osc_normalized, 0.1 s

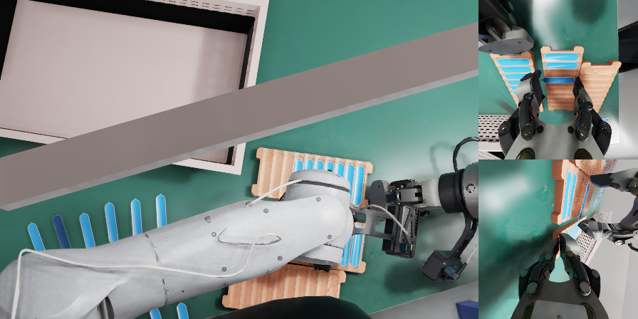R 275 -239 21, 13 80 -58, 9 58 81, 0. L 239 -164 39, -8 -19 -98, -93 37 0, 56. Camera 205 -17 1186, 15 -4 -99, -23 -97 0

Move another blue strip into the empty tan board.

[0.000, 0.000, 0.000, 0.000, 0.000, 0.000, 1.00, -0.013, -0.006, -0.006, 0.000, 0.000, 0.000, 0.16]
